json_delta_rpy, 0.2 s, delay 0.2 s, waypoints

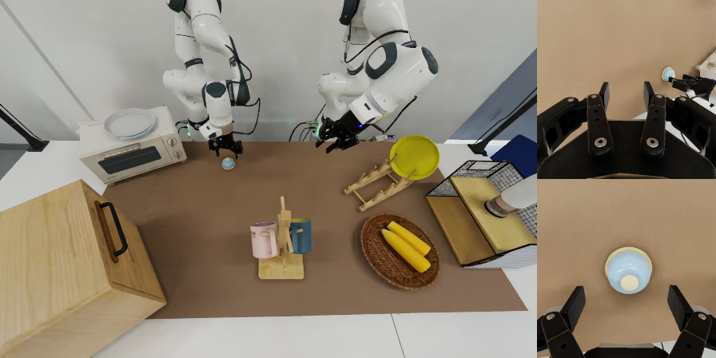R 330 -189 44, 1 0 -100, -17 -99 0, 87. L 501 179 286, -6 -49 -87, -11 -86 49, 45. Camera 1011 -44 797, -59 5 -81, 3 100 4

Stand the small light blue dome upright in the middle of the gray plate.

{"right": {"position": {"x": -3.9, "y": -4.0, "z": -35.2}, "rotation": {"roll": 0.4, "pitch": 0.2, "yaw": -0.3}, "grip": 1.00}, "left": {"position": {"x": -0.9, "y": 0.1, "z": 0.4}, "rotation": {"roll": 0.1, "pitch": 0.3, "yaw": 0.1}}}
